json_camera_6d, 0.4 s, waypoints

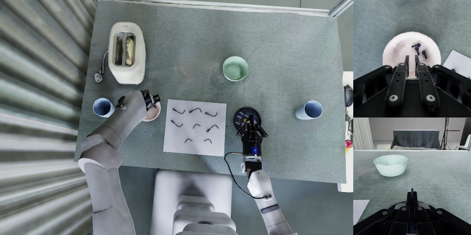R 319 3 1000, 8 -95 32, 100 8 -2, 4. L -131 -53 994, -3 4 100, 93 -35 4, 12. Camera 1049, 0 -15 -99
{"right": {"position": [0.319, 0.003, 1.000], "rotation": [0.010, -0.317, -0.948, 0.997, 0.078, -0.015], "gripper": 0.004}, "left": {"position": [-0.131, -0.053, 0.994], "rotation": [-0.356, -0.934, 0.027, 0.934, -0.354, 0.045], "gripper": 0.012}}

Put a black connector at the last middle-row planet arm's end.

{"right": {"position": [0.319, 0.003, 0.999], "rotation": [0.009, -0.315, -0.949, 0.997, 0.078, -0.017], "gripper": 0.000}, "left": {"position": [-0.140, -0.057, 1.000], "rotation": [-0.103, -0.994, 0.043, 0.993, -0.101, 0.056], "gripper": 0.012}}
